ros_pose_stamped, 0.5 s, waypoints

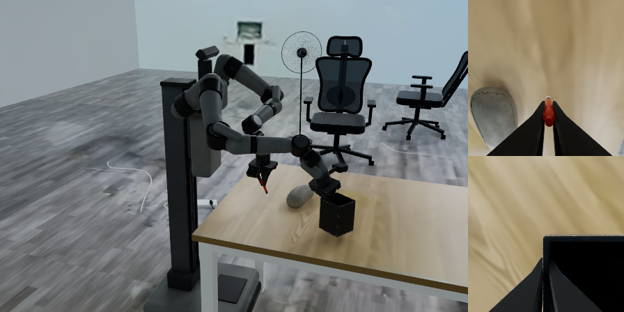R 605 -262 120, 30 34 -89, 78 -63 2, 4. L 329 -155 108, 3 7 -100, -98 20 -1, 8. Base. Camera 700 -1772 830, -27 90 -34, 96 29 0
right_pose: {position: {x: 0.6052, y: -0.2621, z: 0.1197}, orientation: {x: -0.877, y: -0.422, z: -0.212, w: 0.090}}
right_gripper: {position: 0.0044}
left_pose: {position: {x: 0.3293, y: -0.1546, z: 0.1084}, orientation: {x: -0.631, y: 0.775, z: 0.018, w: 0.032}}
left_gripper: {position: 0.0079}
base: {forward: 0.0000, left: 0.0000, turn_left: 0.000}

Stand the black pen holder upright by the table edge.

right_pose: {position: {x: 0.6053, y: -0.3102, z: 0.1177}, orientation: {x: -0.892, y: -0.390, z: -0.210, w: 0.088}}
right_gripper: {position: 0.0000}
left_pose: {position: {x: 0.3242, y: -0.1791, z: 0.0964}, orientation: {x: -0.627, y: 0.778, z: 0.015, w: 0.029}}
left_gripper: {position: 0.0027}
base: {forward: 0.0000, left: 0.0000, turn_left: -0.004}
